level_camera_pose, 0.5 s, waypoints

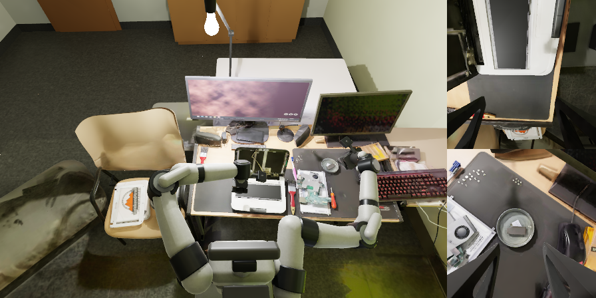R 582 1025 641, -19 84 51, 84 -13 53, 53. L 60 989 490, 1 100 8, -8 8 -99, 84. Camera 1156, -1 82 57, 100 1 0
R646756410481584551584487553053 L515747373501600508492508401084

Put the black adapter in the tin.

R645757410479584550584489554053
